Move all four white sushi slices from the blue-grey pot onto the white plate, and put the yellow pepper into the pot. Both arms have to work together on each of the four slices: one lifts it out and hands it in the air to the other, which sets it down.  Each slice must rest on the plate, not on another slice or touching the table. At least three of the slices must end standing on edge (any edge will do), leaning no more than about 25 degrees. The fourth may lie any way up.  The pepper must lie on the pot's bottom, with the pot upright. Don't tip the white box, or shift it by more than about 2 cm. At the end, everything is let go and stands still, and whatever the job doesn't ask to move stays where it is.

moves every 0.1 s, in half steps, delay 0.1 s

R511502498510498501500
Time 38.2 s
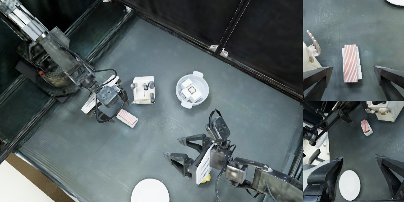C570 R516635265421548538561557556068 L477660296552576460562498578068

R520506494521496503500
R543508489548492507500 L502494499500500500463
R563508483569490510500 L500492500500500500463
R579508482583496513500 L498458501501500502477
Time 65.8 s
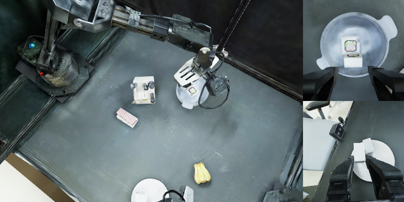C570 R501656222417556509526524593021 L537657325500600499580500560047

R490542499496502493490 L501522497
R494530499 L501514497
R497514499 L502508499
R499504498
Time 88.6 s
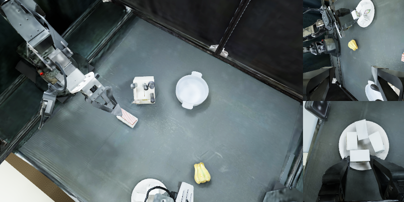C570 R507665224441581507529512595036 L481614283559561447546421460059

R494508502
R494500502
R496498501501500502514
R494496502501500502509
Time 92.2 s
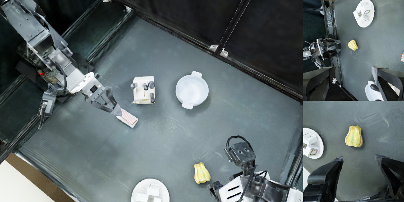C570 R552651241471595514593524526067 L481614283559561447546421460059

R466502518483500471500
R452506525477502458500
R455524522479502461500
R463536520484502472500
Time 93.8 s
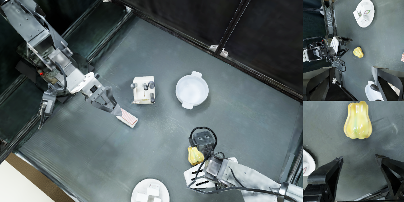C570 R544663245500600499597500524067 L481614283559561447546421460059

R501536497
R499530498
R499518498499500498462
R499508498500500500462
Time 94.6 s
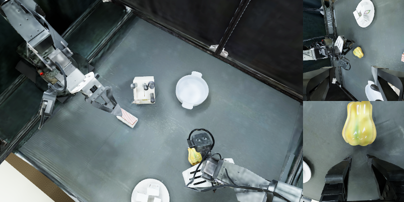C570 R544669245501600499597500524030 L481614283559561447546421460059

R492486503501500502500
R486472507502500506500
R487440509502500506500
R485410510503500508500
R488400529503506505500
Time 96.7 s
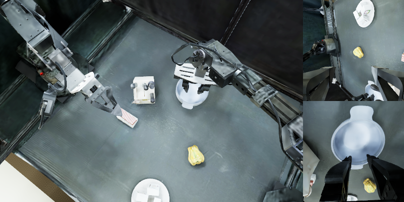C570 R539656315502600496597497475030 L481614283559561447546421460059

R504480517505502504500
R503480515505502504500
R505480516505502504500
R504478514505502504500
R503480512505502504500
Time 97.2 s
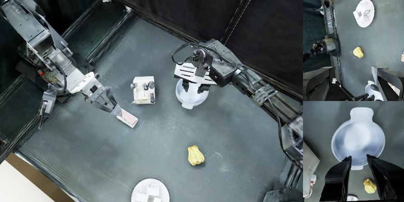C570 R540656316501600496597498475030 L481614283559561447546421460059

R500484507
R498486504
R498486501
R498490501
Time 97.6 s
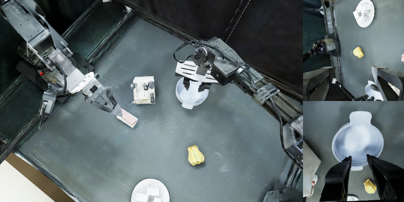C570 R540655317500600497597499474030 L481614283559561447546421460059

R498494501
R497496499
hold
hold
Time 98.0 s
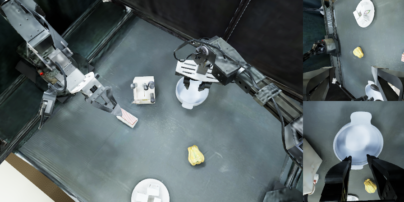C570 R540653317500600498597500474030 L481614283559561447546421460059

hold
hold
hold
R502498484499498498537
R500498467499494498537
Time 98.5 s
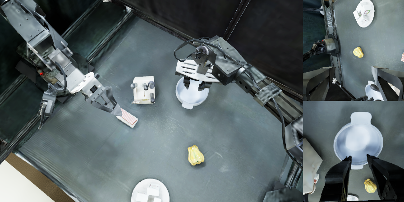C570 R540653317500600498597500474030 L481614283559561447546421460059

R498494425500482500524
R495492386500472500506
R491494355500464500500
R491504341497460499500
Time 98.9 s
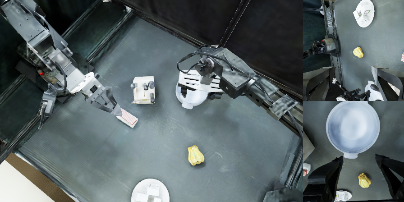C570 R541651305499600499599501484067 L481614283559561447546421460059

R495514336498456497500
R498522336498454497500
R499528345498454497500
R501534356498454497500
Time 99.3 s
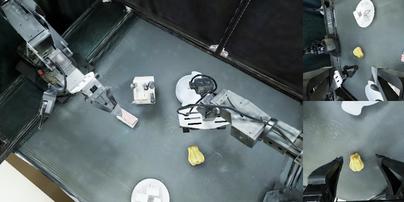C570 R539650278499600500599501510067 L481614283559561447546421460059

R503534392497466495500
R505530425497476495500
R507524460497488495500
R506520480497494495500
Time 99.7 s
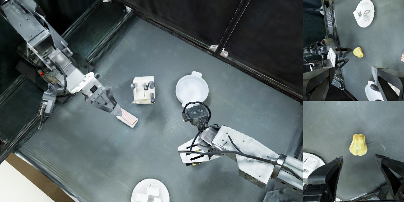C570 R539652261499600500596501528067 L481614283559561447546421460059

R505518489497496495500
R503518491497498495500
R505518489497498495500
R503518491497498495500
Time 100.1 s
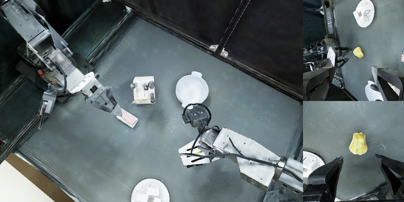C570 R539653260498600500595501530067 L481614283559561447546421460059

R504518492497498495500
R503514493
R502508499
R502504499
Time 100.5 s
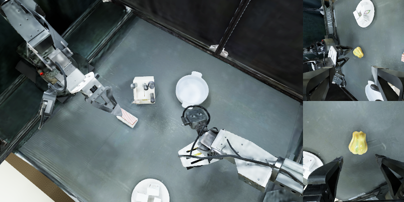C570 R540654259500600499595500531067 L481614283559561447546421460059

R502504499
hold
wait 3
R502514499
R502528499
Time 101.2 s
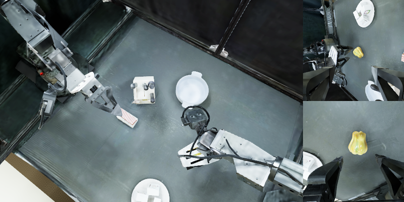C570 R540655259501600499595500531067 L481614283559561447546421460059

R503536501
R504540499
R503526501
R503512501
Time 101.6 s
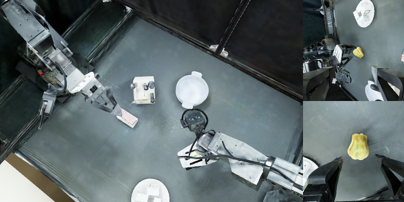C570 R540661259501600499595500531067 L481614283559561447546421460059

hold
hold
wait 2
R500510500
R502518499
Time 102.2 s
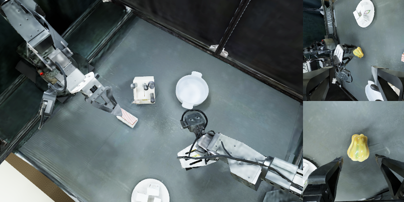C570 R540662259500600499595500531067 L481614283559561447546421460059

R501528502
R501536502
R500532500
R503524501
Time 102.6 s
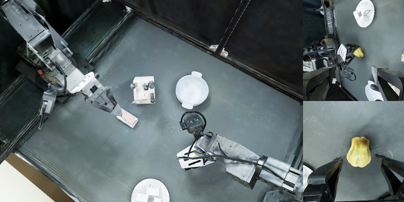C570 R540667259501600499595500531067 L481614283559561447546421460059

R501512502500500500462
R500506500500500500462
R501502502500502500476
R503502501500502500478
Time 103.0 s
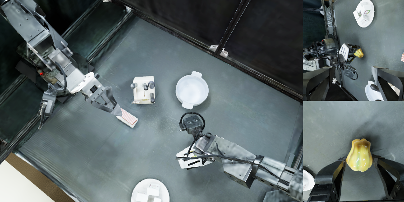C570 R540669259501600499595500531052 L481614283559561447546421460059

R501502502500502500478
R500502500500500500478
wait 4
R494480506502500503490
R486458512504500507490
R487422513504502507490
R488394515503502505490
R491394542503510505490
